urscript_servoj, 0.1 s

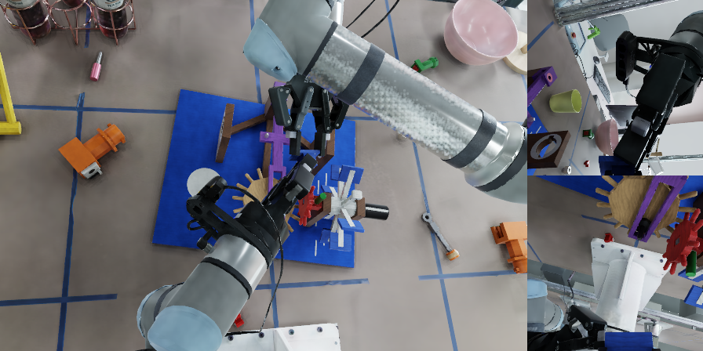R joints 43 -10 49 -176 153 -23, 392 -8 290, -89 4 -46, 8 -97 -23, 41. L joints -4 -117 -101 -169 -43 -97, 363 0 287, 76 -62 -19, 6 -23 97, 20. Camera 152 199 850, 32 -22 -92, -8 -98 20
servoj([0.7456, -0.1749, 0.8572, -3.0739, 2.6769, -0.3937]) # right
rq_move(134) # right
servoj([-0.0756, -2.0458, -1.7586, -2.9458, -0.7553, -1.6904]) # left
rq_move(197) # left

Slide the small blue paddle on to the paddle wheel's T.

rq_move(251) # right
rq_move(254) # left
